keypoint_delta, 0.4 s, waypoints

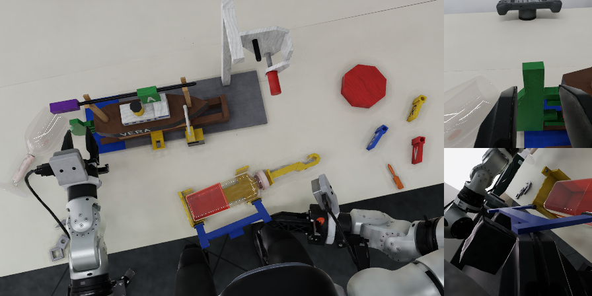R 89 731 14, -99 11 9, 14 80 58, 0. L -264 737 171, -18 18 97, 98 1 18, 28. Camera 844, 0 98 19, 100 0 0

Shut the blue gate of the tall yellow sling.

R480481550500511486499508489 L481503468516515500488503499
